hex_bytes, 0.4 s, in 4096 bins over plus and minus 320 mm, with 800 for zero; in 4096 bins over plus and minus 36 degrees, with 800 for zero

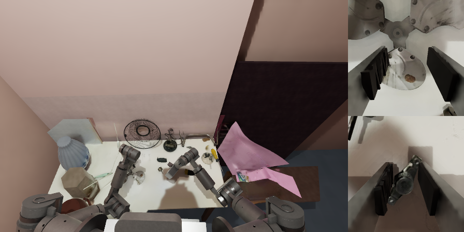R -29 1277 544, -28 94 20, 60 1 80, 27. L -314 1223 533, 0 100 0, 43 0 90, 40. Camera 1299, 0 76 65, 100 1 0

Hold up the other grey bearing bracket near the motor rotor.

80080080080080080095780080080080080080094E
